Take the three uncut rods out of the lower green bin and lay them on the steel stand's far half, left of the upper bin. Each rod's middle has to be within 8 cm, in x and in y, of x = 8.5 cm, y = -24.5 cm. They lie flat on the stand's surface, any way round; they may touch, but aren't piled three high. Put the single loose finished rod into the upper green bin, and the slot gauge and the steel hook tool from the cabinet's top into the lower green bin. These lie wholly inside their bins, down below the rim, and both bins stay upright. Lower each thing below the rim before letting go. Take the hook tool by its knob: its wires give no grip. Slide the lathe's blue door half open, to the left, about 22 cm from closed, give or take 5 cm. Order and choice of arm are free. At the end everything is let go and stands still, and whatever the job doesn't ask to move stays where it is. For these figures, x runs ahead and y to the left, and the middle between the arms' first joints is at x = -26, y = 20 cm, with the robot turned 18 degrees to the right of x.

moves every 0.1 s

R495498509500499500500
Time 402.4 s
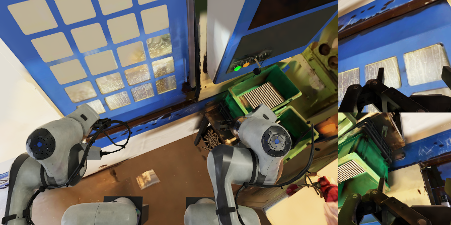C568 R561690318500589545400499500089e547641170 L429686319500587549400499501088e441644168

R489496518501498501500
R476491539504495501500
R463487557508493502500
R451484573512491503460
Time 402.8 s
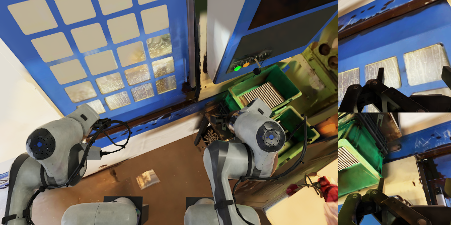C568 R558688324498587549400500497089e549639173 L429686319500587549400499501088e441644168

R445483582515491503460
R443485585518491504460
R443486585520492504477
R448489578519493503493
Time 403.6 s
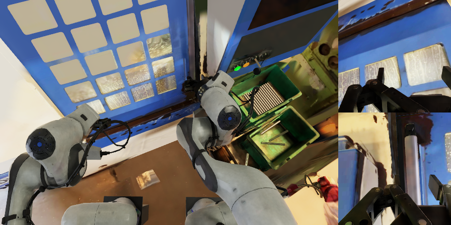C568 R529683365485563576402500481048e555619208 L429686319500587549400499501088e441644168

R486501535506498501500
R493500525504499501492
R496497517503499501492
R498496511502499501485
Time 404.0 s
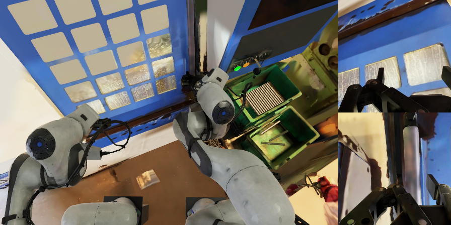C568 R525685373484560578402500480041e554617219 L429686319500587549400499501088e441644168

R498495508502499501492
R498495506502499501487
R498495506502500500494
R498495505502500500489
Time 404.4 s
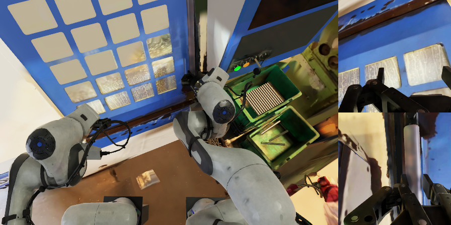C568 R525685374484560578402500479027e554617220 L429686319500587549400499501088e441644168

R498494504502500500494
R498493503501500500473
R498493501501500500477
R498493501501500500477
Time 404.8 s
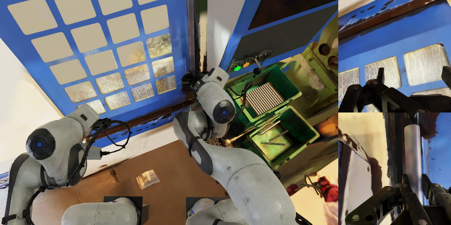C568 R525685374484560578402500479024e554617220 L429686319500587549400499501088e441644168

R498493501501500500477
R498493502
R498493501
R498493502
R498493501
R498493502
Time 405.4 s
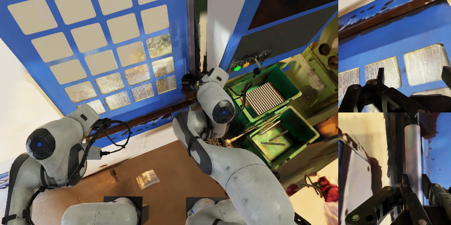C568 R525685374484560578402501479024e554616220 L429686319500587549400499501088e441644168

R498493502
R498493502
R498493502
R494493500
R490493499
R479493494
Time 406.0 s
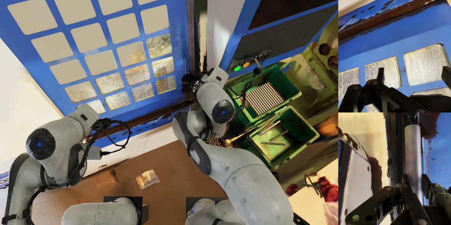C568 R525685374484560578402501479024e553616220 L429686319500587549400499501088e441644168

R468493490
R453493484
R440493479502499503490
R426493474502498503490
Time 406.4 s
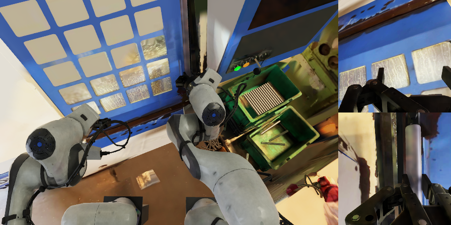C568 R520685372487560579402503481024e548616217 L429686319500587549400499501088e441644168

R417492470502498504490
R412492469501498504490
R412492468501498504490
R417492470502498503490
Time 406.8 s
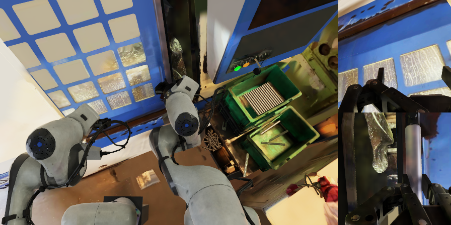C568 R497685363485560578402502480024e537619210 L429686319500587549400499501088e441644168

R426492473502499503490
R440492479502500503490
R454492484
R472492491501502502490
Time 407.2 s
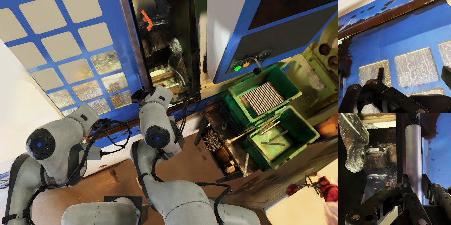C568 R476685354482560578403501476023e530621205 L429686319500587549400499501088e441644168

R487492497501503502490
R501492502501504502490
R510492505501504502490
R514492506501504502490
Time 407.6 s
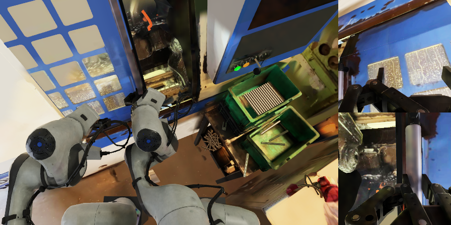C568 R471685352481560578403501476023e528622203 L429686319500587549400499501088e441644168

R514492506501504502490
R514492506501504502525
R514492506501504502525
R514492506501504502525
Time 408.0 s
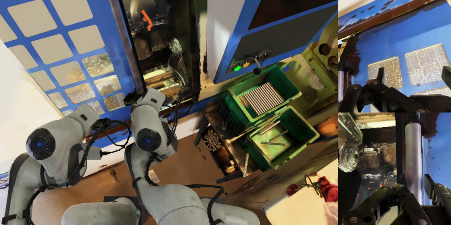C568 R471684353481559578403501476038e528622204 L429686319500587549400499501088e441644168

R515494505501504501517
R514499502500503500500
R510503499
R506504497
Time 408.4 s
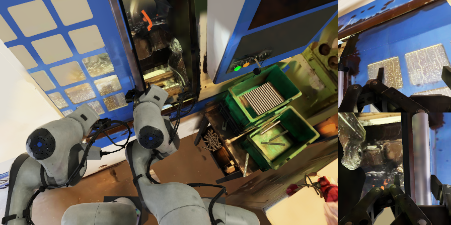C568 R473682355482559579402499478048e528622204 L429686319500587549400499501088e441644168

R505504496
R505504496
R505504496
R505504496
R504504497
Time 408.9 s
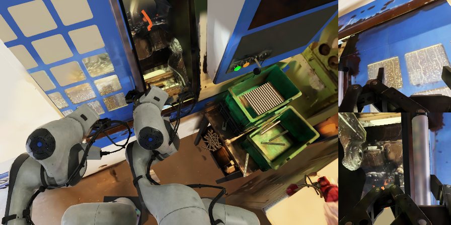C568 R473682354483559579402500479048e528622203 L429686319500587549400499501088e441644168

R504503499
R503502500
R503502501
R503502501
R505501491
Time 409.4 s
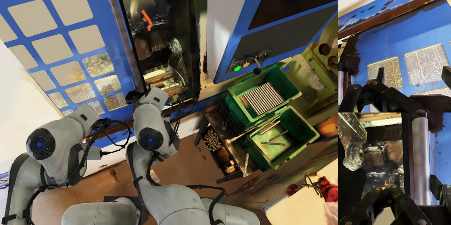C568 R474682354483559579402500479048e528622203 L429686319500587549400499501088e441644168

R506500482
R519507466497501500500
R531513454494502500500
R548524451489504501500
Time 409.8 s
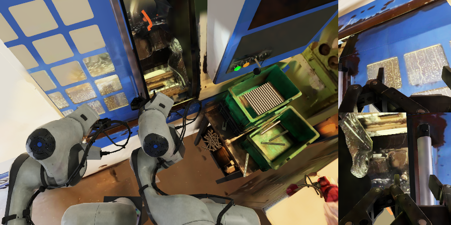C568 R479685348485562577402500480048e532624197 L429686319500587549400499501088e441644168

R555532452486504501500
R557539459483503501480
R557542466481503501480
R556544472480503500481
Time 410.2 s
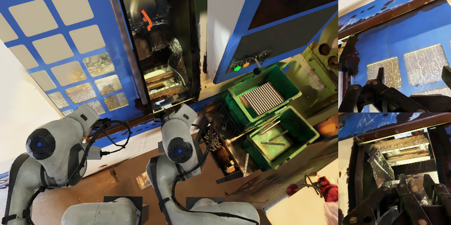C568 R503700333492577563400497491030e544629185 L429686319500587549400499501088e441644168

R555545477480504500500
R553544480481504500500
R554544482481504500500
R559543484481505498500
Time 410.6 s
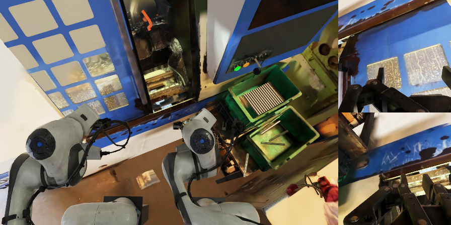C568 R523716325497590544400496500029e547629184 L429686319500587549400499501088e441644168

R562543486481505497500
R564544488482506496500
R565546490481506496500
R565548490481505496500
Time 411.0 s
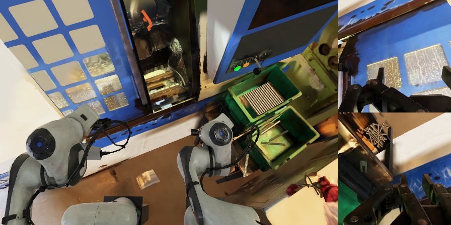C568 R544730316503596526401500510029e543627188 L429686319500587549400499501088e441644168

R565549489481505496500
R566549488481505496500
R566549486482505496500
R566548484484505496500
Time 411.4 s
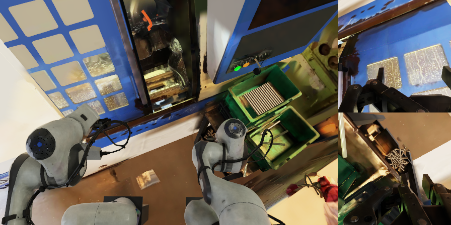C568 R564745307509599506402508519029e539621202 L429686319500587549400499501088e441644168

R567547484486505496500
R565546482489504496500
R564546480492504497500
R557543480495503497500
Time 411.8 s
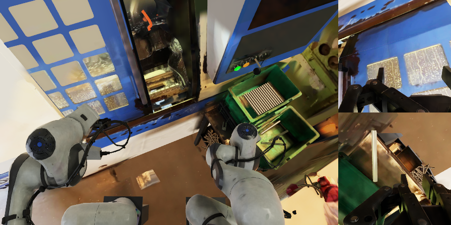C568 R581756297515599494404516524029e540617216 L429686319500587549400499501088e441644168

R551541480497503497500
R541536483500503498500
R533531486501502498500
R524524492
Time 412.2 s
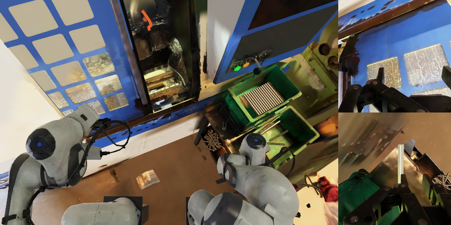C568 R596766288518598490406521528029e545616229 L429686319500587549400499501088e441644168

R518519497503500500500
R511513505503499500500
R506509510503499501500
R503506512503498501500
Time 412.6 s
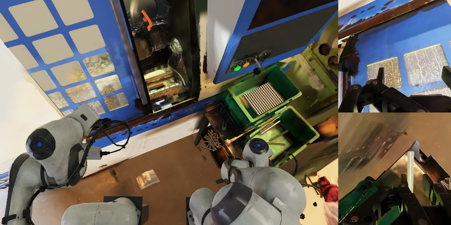C568 R600770283519597489407522530029e549616232 L429686319500587549400499501088e441644168

R502505514503498501500
R502505514503498501500
R502505514503498501500
R502505511
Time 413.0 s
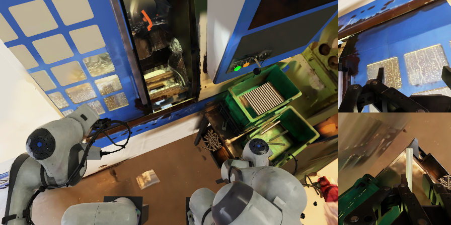C568 R600770285519598492407521530029e550616233 L429686319500587549400499501088e441644168

R502504508
R503503506
R502501504
R501500502
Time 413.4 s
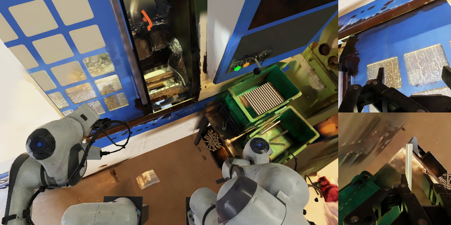C568 R600771287518598492406520529029e552616236 L429686319500587549400499501088e441644168

hold
R500498499
R500498499
R500498499
R500498499
R500498499
R500498499
R500498499
R500498499
R500498499
R500498499
R500498499
R500498498
R499499498
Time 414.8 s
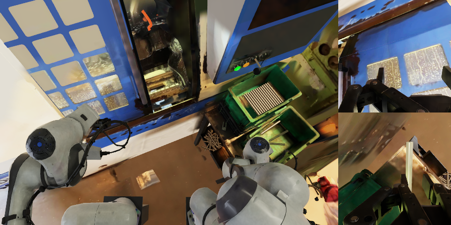C568 R600771287519598492406520529029e552616236 L429686319500587549400499501088e441644168

R499499498
R499500497
R499500498
hold
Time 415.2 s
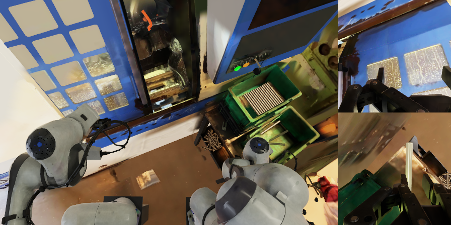C568 R600771287519598492406520529029e552616236 L429686319500587549400499501088e441644168

hold
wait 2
R503507498
R505514496499501500500
R505519495
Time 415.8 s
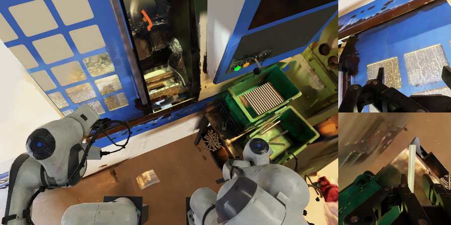C568 R601771285521597491407522528029e552616236 L429686319500587549400499501088e441644168

R504524498
R501524504501503502500
R500523508501502502500
R500521510501502503500
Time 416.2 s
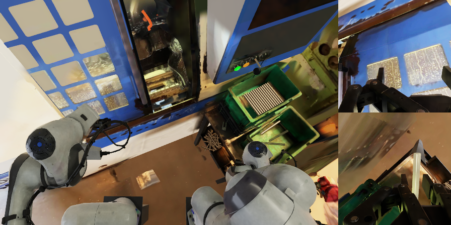C568 R602775283522597490407524528029e556617239 L429686319500587549400499501088e441644168

R500519510501502503500
R500517510502502503500
R500516510502502502500
R499516509502502502500
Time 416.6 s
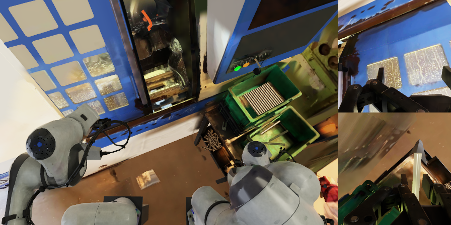C568 R603777283522597490407524528029e560617241 L429686319500587549400499501088e441644168

R499516509502502503500
R499515509502502503500
R499515508502502503500
R499513508502502503500
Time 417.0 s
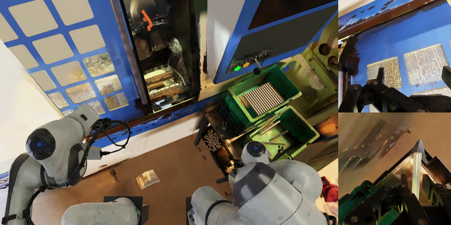C568 R603779283522597490407524528029e562618243 L429686319500587549400499501088e441644168

R499512508502502503500
R499511507502502503500
R499510507502502503500
R499510505502502503500
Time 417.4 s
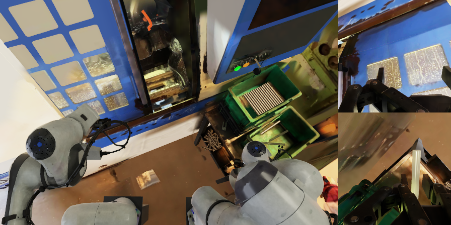C568 R603780285521597491407523529029e563619244 L429686319500587549400499501088e441644168

R498509503
R498506501
R498505500
R497505499
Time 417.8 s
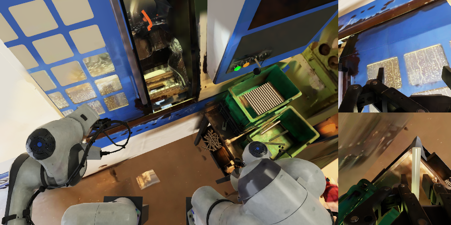C568 R603780285520598492407521530029e565619245 L429686319500587549400499501088e441644168

R497506499499500501495
R497508499499500501495
R497509499499500501495
R500500500500500500500
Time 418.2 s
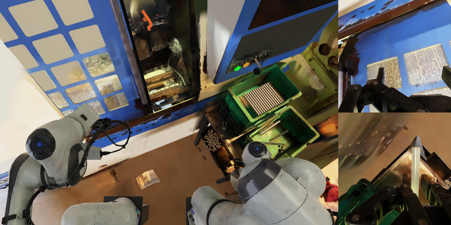C568 R603780286520598493407522530024e565619245 L429686319500587549400499501088e441644168

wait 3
R499502500
R499503499
R499505499
R499506499
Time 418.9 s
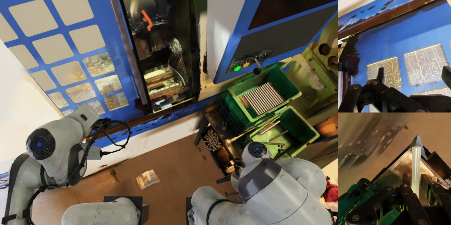C568 R603780286521598493407522530024e565619245 L429686319500587549400499501088e441644168

R499507499500500501493
R499508499499500501493
R499509499499500501493
R498506498e505502504
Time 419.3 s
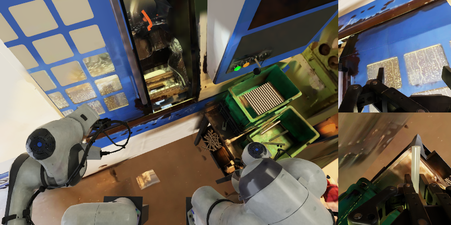C568 R603780286521598494407522530017e566619245 L429686319500587549400499501088e441644168

R498506498498500501484
R498506497498500501484
R498506497498500501484
R498506497498500501489
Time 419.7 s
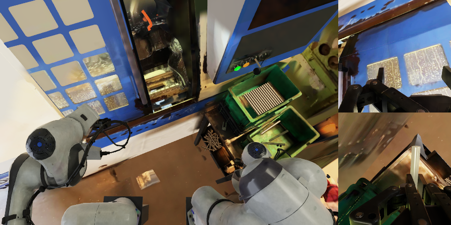C568 R603781286521598494407522530012e566619245 L429686319500587549400499501088e441644168

R498506497498500501489
R498506497498500501489
R498506497
R498506497
R498506497
R498506497
R498506497
R498506497
R495497498
R492489498499499501490
R490486498
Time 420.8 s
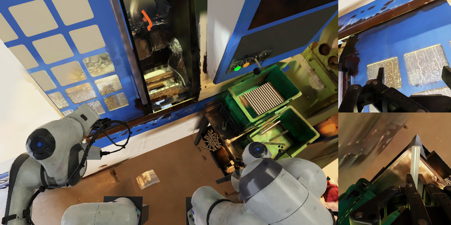C568 R603781286520598494407521531012e566619245 L429686319500587549400499501088e441644168

R487483498
R485480499498497499490
R484477499498496499490
R485474500497495498490
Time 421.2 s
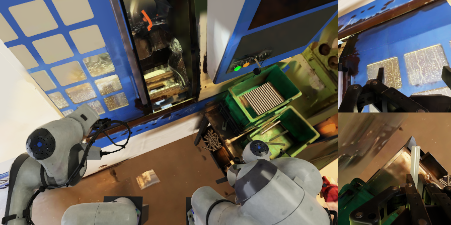C568 R601780287516598493406517531012e564619244 L429686319500587549400499501088e441644168

R485472499497495498490
R483469500496494499490
R481467502495493500490
R474457509494490503490
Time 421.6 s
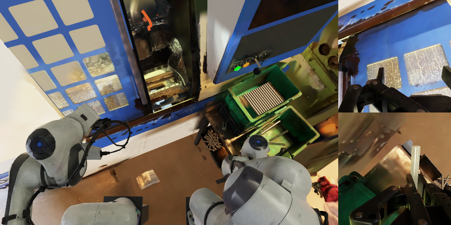C568 R598776288515598490405517526012e557617241 L429686319500587549400499501088e441644168

R468449515493488505490
R464433524494485509490
R462421532496484512490
R465411536500484514490
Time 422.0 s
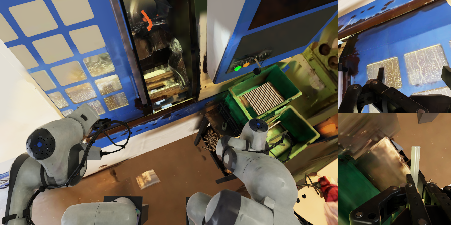C568 R589760296508598482401510513012e547616230 L429686319500587549400499501088e441644168

R468407537504485516490
R474407537507487517490
R478408537509489518490
R484412543511491519490
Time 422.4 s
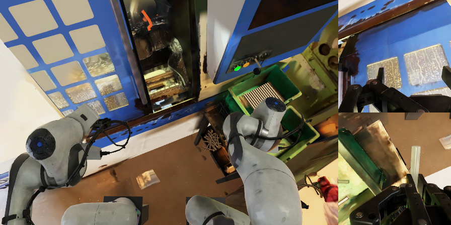C568 R585735309496599487400496503012e544616220 L429686319500587549400499501088e441644168

R488416548511491520490
R495429555511492520490
R501441560509493520490
R510461570507494521490
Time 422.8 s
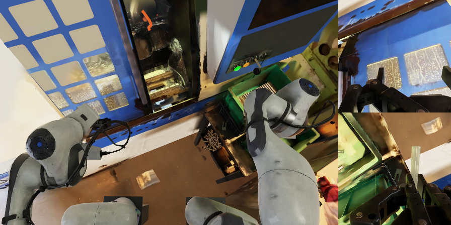C568 R588714323480598498402480498012e548616224 L429686319500587549400499501088e441644168

R518475579505494521490
R526491583503495520490
R530501584502495519490
R534513580501496515490
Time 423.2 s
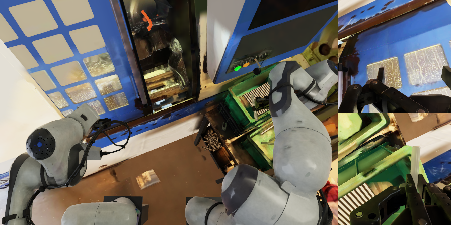C568 R598713342466594501406466498012e557618244 L429686319500587549400499501088e441644168

R538519575501497512490
R541527565501499508490
R542531556501501505490
R537533544501502502490
